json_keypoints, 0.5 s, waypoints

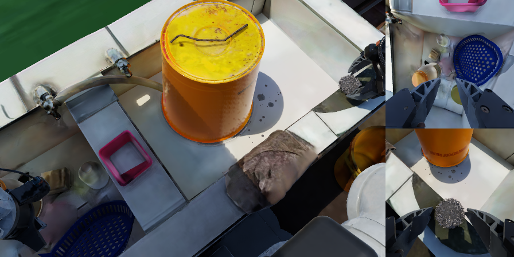R 207 -573 23, 30 26 -92, 65 -76 0, 71. L 369 239 109, 19 4 -98, -97 -17 -19, 31. Camera 118 30 725, 32 -23 -92, -60 -80 0
{"right": {"points": [171.0, -604.8, 133.2, 176.9, -538.8, 23.3, 236.5, -607.7, 22.9]}, "left": {"points": [346.2, 234.1, 227.1, 344.5, 234.8, 104.5, 393.7, 243.5, 114.4]}}

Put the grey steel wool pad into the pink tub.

{"right": {"points": [171.3, -605.0, 134.1, 200.9, -566.1, 24.1, 214.0, -581.3, 24.0]}, "left": {"points": [345.3, 235.1, 227.0, 344.1, 235.1, 104.3, 394.1, 243.5, 114.7]}}
